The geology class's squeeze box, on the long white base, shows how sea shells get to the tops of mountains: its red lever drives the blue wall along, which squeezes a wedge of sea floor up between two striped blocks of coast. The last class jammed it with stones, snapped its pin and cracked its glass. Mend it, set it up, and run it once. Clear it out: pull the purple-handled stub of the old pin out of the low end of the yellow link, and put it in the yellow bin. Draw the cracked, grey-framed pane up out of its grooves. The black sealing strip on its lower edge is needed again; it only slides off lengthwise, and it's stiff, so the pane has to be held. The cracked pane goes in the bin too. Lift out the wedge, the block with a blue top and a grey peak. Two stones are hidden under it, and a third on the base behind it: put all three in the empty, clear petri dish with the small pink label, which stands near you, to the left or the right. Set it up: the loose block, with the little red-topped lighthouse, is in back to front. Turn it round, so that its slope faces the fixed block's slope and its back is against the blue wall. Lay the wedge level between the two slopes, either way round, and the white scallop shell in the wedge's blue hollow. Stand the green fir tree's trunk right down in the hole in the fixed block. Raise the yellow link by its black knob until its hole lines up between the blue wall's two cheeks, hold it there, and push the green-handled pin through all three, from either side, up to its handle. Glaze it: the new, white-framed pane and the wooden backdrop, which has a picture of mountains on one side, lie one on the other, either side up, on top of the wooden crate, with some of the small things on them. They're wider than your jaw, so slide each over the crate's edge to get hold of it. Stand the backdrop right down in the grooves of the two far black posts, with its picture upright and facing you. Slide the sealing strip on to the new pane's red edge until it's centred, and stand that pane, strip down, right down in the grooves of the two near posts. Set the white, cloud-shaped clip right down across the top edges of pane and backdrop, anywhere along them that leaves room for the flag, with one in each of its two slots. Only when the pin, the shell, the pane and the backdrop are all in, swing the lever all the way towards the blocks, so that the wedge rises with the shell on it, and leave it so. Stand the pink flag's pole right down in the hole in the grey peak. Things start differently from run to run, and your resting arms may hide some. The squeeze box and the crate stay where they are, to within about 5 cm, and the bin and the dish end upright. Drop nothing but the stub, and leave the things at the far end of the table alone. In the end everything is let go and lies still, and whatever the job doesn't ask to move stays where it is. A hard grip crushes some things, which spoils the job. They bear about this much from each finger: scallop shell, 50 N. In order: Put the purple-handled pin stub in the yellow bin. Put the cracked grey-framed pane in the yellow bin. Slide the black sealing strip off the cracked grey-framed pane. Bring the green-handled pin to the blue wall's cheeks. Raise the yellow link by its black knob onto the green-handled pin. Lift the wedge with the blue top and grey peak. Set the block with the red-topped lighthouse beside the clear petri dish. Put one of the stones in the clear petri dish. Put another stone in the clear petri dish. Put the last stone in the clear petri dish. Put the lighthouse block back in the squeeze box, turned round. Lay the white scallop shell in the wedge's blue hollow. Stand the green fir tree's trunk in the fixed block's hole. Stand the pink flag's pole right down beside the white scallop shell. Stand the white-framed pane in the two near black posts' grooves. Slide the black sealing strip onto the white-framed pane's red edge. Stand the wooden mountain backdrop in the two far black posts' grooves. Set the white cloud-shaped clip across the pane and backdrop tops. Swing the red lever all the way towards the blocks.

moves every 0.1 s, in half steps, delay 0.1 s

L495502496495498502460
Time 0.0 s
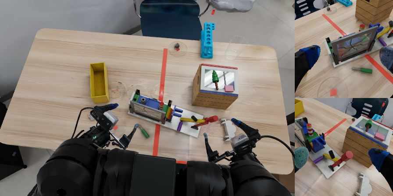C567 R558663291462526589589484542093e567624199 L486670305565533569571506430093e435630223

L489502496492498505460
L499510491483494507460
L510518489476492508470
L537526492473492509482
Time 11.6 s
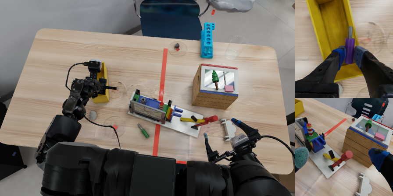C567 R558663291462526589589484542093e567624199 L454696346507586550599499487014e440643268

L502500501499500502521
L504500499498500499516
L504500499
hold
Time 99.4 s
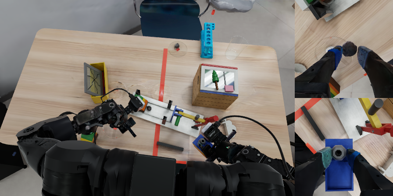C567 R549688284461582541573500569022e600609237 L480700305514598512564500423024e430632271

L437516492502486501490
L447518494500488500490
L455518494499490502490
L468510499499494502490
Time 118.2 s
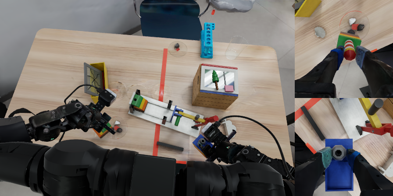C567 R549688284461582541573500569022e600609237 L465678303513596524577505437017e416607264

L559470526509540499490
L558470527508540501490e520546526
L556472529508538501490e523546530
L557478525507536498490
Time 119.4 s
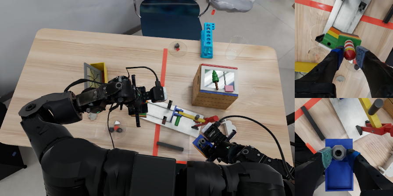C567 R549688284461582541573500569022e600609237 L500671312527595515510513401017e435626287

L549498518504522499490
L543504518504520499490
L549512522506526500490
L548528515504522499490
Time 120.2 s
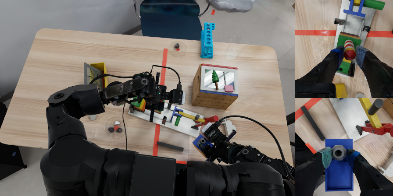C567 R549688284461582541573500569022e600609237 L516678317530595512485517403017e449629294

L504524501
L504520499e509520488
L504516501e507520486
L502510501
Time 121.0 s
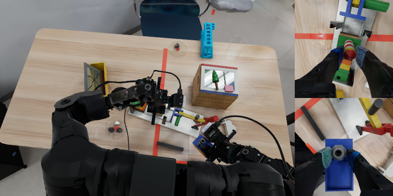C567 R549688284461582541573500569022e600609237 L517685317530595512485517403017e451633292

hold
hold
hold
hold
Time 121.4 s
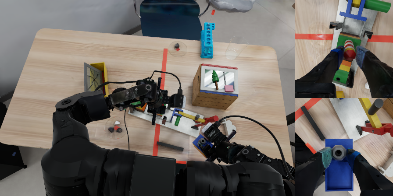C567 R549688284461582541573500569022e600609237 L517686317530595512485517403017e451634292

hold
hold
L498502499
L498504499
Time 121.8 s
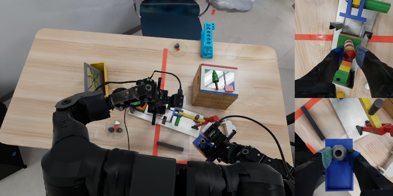C567 R549688284461582541573500569022e600609237 L518686317530595512485517403017e451634292

L496510499
L494514498
L495512496
L499506496497500501490
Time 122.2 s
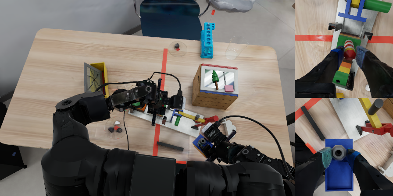C567 R549688284461582541573500569022e600609237 L518688317531594512484517403017e451634291

L503506492496500501490
L504504499493500502490e511508498
L504500506488500504490e519504505
L503498510491498501490
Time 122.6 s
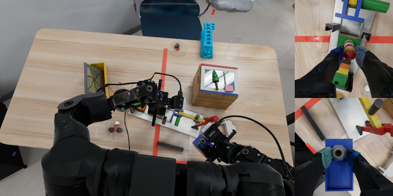C567 R549688284461582541573500569022e600609237 L518689316529595508484514402017e453635291

L504500506490498503490
L505502508487500506490
L508500507488500504490
L509500503491500501490
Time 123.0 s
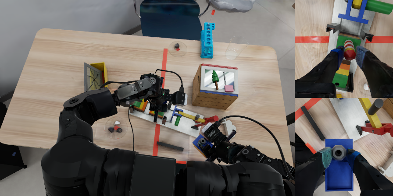C567 R549688284461582541573500569022e600609237 L519690318526596501484506401017e456634293

L515500501493500502490
L516500497
L500500500500500500490
L500500500
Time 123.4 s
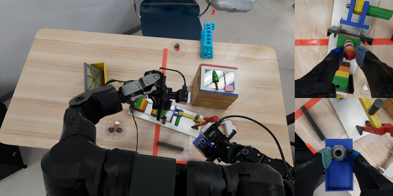C567 R549688284461582541573500569022e600609237 L521690318525597498484502401017e460634294

hold
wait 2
L502500501
L505500498
L510500495
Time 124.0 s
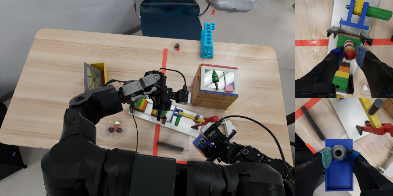C567 R549688284461582541573500569022e600609237 L521690318525597498484502401017e460634294

L513500494
L508502496
L508502496
L510500497
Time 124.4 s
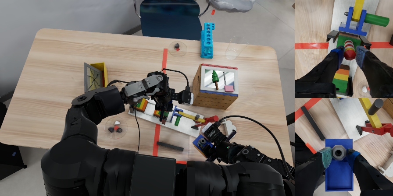C567 R549688284461582541573500569022e600609237 L523690317526597498483503401017e461634294

L512500496
L510500495
L512500496
L510500497
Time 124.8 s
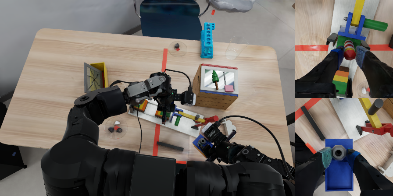C567 R549688284461582541573500569022e600609237 L525689316526597498484503401017e463635294

L505500498
L503502499
hold
hold
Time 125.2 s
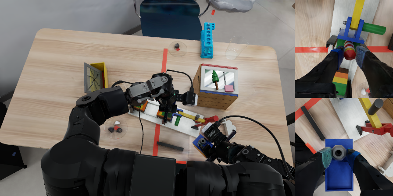C567 R549688284461582541573500569022e600609237 L527689316525597498483503401017e464635294

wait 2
L500500500498500499516
L500500500498500499516
L500500500498500499512
hold
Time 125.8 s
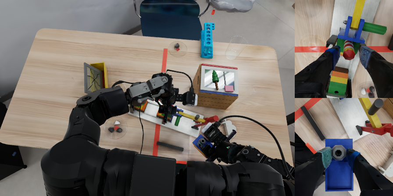C567 R549688284461582541573500569022e600609237 L526690316525597498484503401031e464635294

hold
hold
hold
L497486501
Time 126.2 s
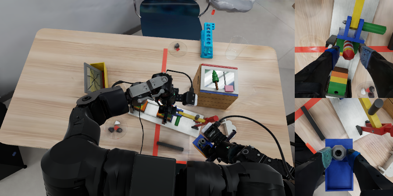C567 R549688284461582541573500569022e600609237 L526690316525597498484502401032e464635294

L494474504
R484492509 L481462506503496499500
R469486521502494501490 L463458508504490501500
R447478534503490499490 L447474504502484501523
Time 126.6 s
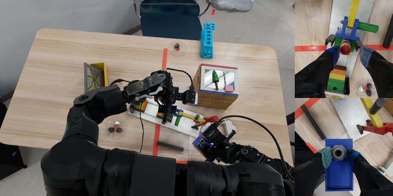C567 R548688284462583540572501569022e600610237 L525685315526596497485501401032e461634295

R441472545503488497490 L440490502501482498522e434482493
R443468545506488500490 L439500499500482500511e440482491
R445470546507490498490 L437510498502482501500
R442472547503488497490 L439510499503478497500
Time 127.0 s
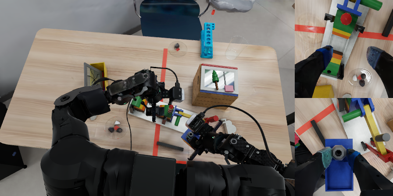C567 R538684290461584536567499574022e597619240 L514683316527596500497501400053e450631293

R435468549504486499490 L428516499501474498500
R462478533506494500490 L456510497500486500500
R464484529503494497490 L454510498502486501500
R452484532500490494490 L444512497501478498500
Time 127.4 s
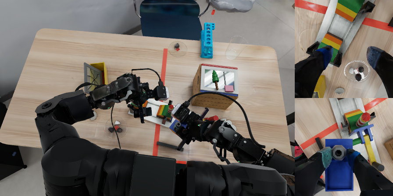C567 R528680297460585535562497579022e591629247 L503685316528596505511502401053e440630287

R434472542503486499490 L423518500500474500500
R436478534499484496490 L428516499500476500500
R440482536499486496490e441534557 L431514496500476500500
R435478534499486497490e438526558 L429516497502476501500
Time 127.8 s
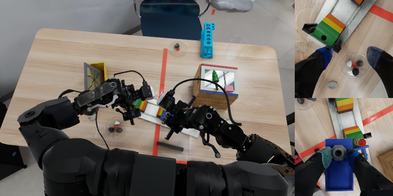C567 R517676305460586532555495583022e582636257 L490688316529595510527502404053e432628281

R462486522499492497490 L455510496502484501500
R468490531503492499490 L452512497500484500500
R461502532498488499490 L441514500501478498500
R451500535499486502490 L424520498499474502500
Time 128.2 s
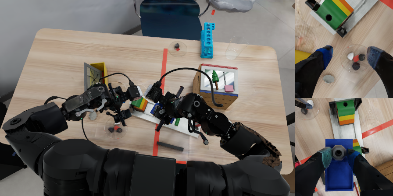C567 R509674311460587529550494587022e574639265 L481690316529595514539502408053e426624275

R462518541500486506490 L425524496500474500500
R474538544498484510490 L425526496500472500500
R484544539497486508490 L427524495499474502500e484488469
R489548530497490508490 L431524496500474500500e487492472
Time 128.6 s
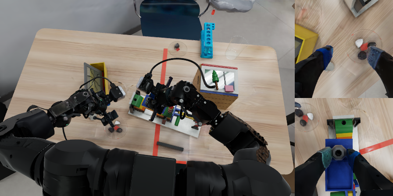C567 R502678320452584525541497591022e568640271 L467694316527594520555502417053e421620270

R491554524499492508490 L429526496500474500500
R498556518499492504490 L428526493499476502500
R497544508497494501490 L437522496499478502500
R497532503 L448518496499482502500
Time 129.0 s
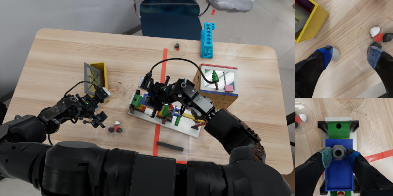C567 R501687325446581521536500593022e564640273 L455699316525594524568500427053e419619265

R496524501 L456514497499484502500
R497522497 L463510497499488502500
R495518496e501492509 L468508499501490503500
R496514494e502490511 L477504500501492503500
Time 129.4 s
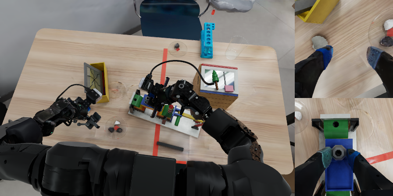C567 R500692326445581521536500593022e563640274 L448702315523594526575500434053e419618264

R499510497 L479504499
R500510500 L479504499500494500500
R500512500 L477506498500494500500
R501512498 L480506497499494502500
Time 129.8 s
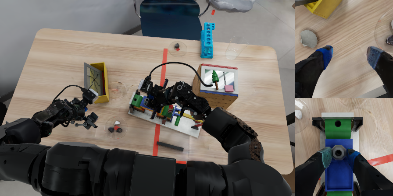C567 R500694325445581520535500594022e563639275 L445703315522594527577500437053e419618264

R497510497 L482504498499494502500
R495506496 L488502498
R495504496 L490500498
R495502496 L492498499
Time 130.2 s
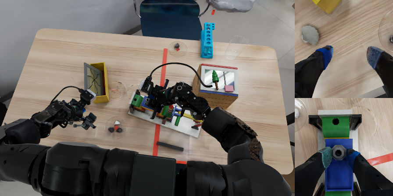C567 R501695326445581521536500593022e563639275 L444704315522594527579500439053e419618264

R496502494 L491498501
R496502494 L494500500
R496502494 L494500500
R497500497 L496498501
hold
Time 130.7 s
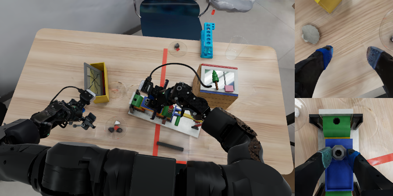C567 R501696325446581521535500594022e562639275 L443704315521594528579500439053e419618264

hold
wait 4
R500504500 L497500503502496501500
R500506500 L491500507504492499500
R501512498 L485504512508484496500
